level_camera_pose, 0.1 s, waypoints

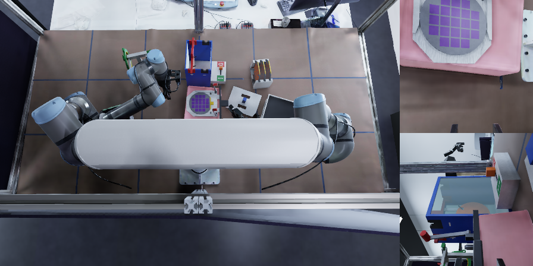R 183 1497 493, -64 0 77, -1 100 0, 43. L -195 1356 525, 9 96 -27, 1 -27 -96, 42. Camera 1607, -1 98 21, 100 1 0
R546874373436500577499600500043 L451839381509596473501473404042

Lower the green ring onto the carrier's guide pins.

R546874373436500577500600500042 L447838381512595470501469405042
